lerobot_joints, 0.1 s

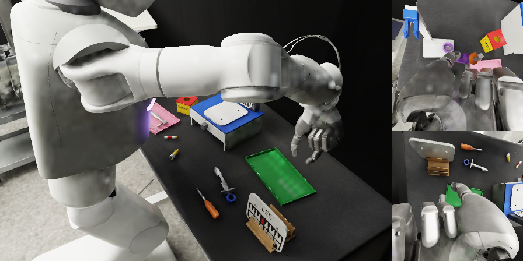R joints 114 -43 -46 66 -46 52 -36, 453 -396 203, -64 -11 -76, -63 63 45, 31, tips -50 -74 197, -48 -114 197, -30 -74 98, -9 -79 96, 11 -86 85. L joints 84 -96 -30 105 104 -34 -19, 310 380 112, 85 -15 -51, -39 -83 -40, 21, tips -48 80 195, -49 112 197, -25 80 101, -5 81 94, 14 86 83. Camera -126 -782 819, 40 66 -63, 86 -52 0
{"right_j1.pos": 114.2, "right_j2.pos": -42.6, "right_j3.pos": -45.6, "right_j4.pos": 66.0, "right_j5.pos": -45.9, "right_j6.pos": 52.1, "right_j7.pos": -35.6, "right_grip.pos": 33, "right_thumb_x.pos": -50.3, "right_thumb_y.pos": -74.3, "right_thumb_z.pos": 197.2, "right_index_x.pos": -48.4, "right_index_y.pos": -113.6, "right_index_z.pos": 197.3, "right_middle_x.pos": -30.0, "right_middle_y.pos": -74.0, "right_middle_z.pos": 98.1, "right_ring_x.pos": -9.0, "right_ring_y.pos": -79.5, "right_ring_z.pos": 95.7, "right_little_x.pos": 11.0, "right_little_y.pos": -86.2, "right_little_z.pos": 84.6, "left_j1.pos": 84.0, "left_j2.pos": -95.6, "left_j3.pos": -29.7, "left_j4.pos": 105.4, "left_j5.pos": 104.4, "left_j6.pos": -34.1, "left_j7.pos": -18.6, "left_grip.pos": 23, "left_thumb_x.pos": -48.1, "left_thumb_y.pos": 79.6, "left_thumb_z.pos": 194.6, "left_index_x.pos": -48.7, "left_index_y.pos": 111.9, "left_index_z.pos": 196.6, "left_middle_x.pos": -25.1, "left_middle_y.pos": 79.8, "left_middle_z.pos": 101.0, "left_ring_x.pos": -4.6, "left_ring_y.pos": 81.4, "left_ring_z.pos": 93.7, "left_little_x.pos": 13.6, "left_little_y.pos": 86.1, "left_little_z.pos": 83.2}

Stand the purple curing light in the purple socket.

{"right_j1.pos": 114.2, "right_j2.pos": -42.6, "right_j3.pos": -45.6, "right_j4.pos": 66.0, "right_j5.pos": -45.9, "right_j6.pos": 52.1, "right_j7.pos": -35.6, "right_grip.pos": 33, "right_thumb_x.pos": -50.3, "right_thumb_y.pos": -74.3, "right_thumb_z.pos": 197.1, "right_index_x.pos": -48.4, "right_index_y.pos": -113.6, "right_index_z.pos": 197.3, "right_middle_x.pos": -30.0, "right_middle_y.pos": -74.0, "right_middle_z.pos": 98.1, "right_ring_x.pos": -9.0, "right_ring_y.pos": -79.5, "right_ring_z.pos": 95.7, "right_little_x.pos": 11.0, "right_little_y.pos": -86.2, "right_little_z.pos": 84.6, "left_j1.pos": 84.1, "left_j2.pos": -96.5, "left_j3.pos": -31.2, "left_j4.pos": 102.6, "left_j5.pos": 119.7, "left_j6.pos": -34.6, "left_j7.pos": -20.8, "left_grip.pos": 0, "left_thumb_x.pos": -48.0, "left_thumb_y.pos": 79.6, "left_thumb_z.pos": 194.6, "left_index_x.pos": -48.7, "left_index_y.pos": 111.8, "left_index_z.pos": 196.6, "left_middle_x.pos": -25.1, "left_middle_y.pos": 79.8, "left_middle_z.pos": 101.0, "left_ring_x.pos": -4.6, "left_ring_y.pos": 81.4, "left_ring_z.pos": 93.7, "left_little_x.pos": 13.6, "left_little_y.pos": 86.1, "left_little_z.pos": 83.2}
